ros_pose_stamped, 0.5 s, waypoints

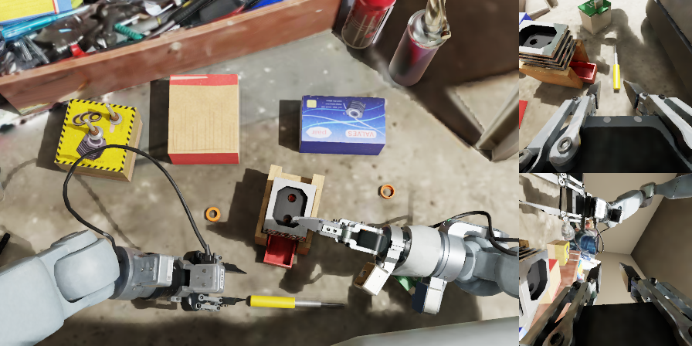R 277 -18 237, 32 92 23, -31 -14 94, 34. L 209 86 88, -10 -70 -71, -99 14 0, 42. Camera 110 67 1177, 26 -3 -97, -13 -99 0
right_pose: {position: {x: 0.2765, y: -0.0184, z: 0.2370}, orientation: {x: 0.026, y: 0.618, z: 0.753, w: 0.224}}
right_gripper: {position: 0.0337}
left_pose: {position: {x: 0.2091, y: 0.0860, z: 0.0880}, orientation: {x: 0.606, y: -0.697, z: 0.249, w: 0.291}}
left_gripper: {position: 0.0415}

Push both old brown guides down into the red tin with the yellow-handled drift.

right_pose: {position: {x: 0.2762, y: -0.0183, z: 0.2367}, orientation: {x: 0.026, y: 0.619, z: 0.753, w: 0.223}}
right_gripper: {position: 0.0340}
left_pose: {position: {x: 0.1868, y: 0.0704, z: 0.0422}, orientation: {x: 0.591, y: -0.708, z: 0.245, w: 0.297}}
left_gripper: {position: 0.0423}
